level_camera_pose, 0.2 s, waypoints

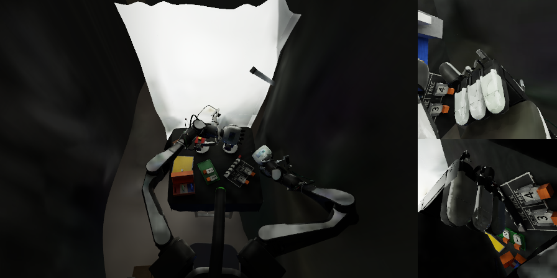R 295 1090 537, -1 100 0, 39 0 -92, 97, tips 26 133 65, 32 7 74, 20 72 4, 37 72 -9, 51 70 -22. L 114 1002 670, 9 97 24, 94 0 -35, 20, tips 28 -95 80, 26 -49 82, 14 -73 20, 29 -74 7, 44 -78 -6. Camera 1182, -1 84 54, 100 1 0
R574773384499600500539500408097t500500500i500500500m500500500r500500500l500500500 L528751418509597524594500465020t500500500i500500500m500500500r500500500l500500500

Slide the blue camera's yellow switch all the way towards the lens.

L528753419511597524593498465028
